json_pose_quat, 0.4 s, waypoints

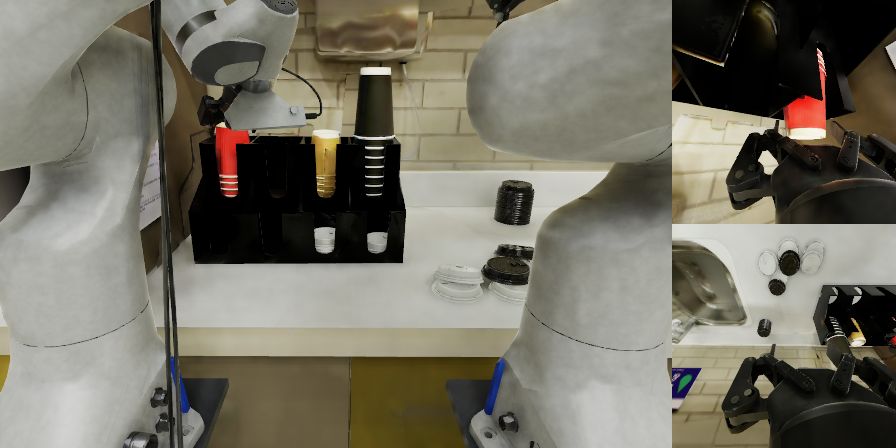R 354 -284 396, 50 2 -87, -2 100 1, 88. L 552 226 236, 67 40 -62, -52 86 0, 85. Camera -324 -5 340, 94 1 -34, 1 -100 0
{"right": {"position": [0.354, -0.284, 0.396], "rotation": [0.259, -0.011, 0.966, 0.006], "gripper": 0.088}, "left": {"position": [0.552, 0.226, 0.236], "rotation": [0.417, -0.241, 0.869, 0.117], "gripper": 0.085}}

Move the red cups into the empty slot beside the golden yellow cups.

{"left": {"position": [0.559, 0.228, 0.239], "rotation": [0.430, -0.240, 0.862, 0.119], "gripper": 0.086}}
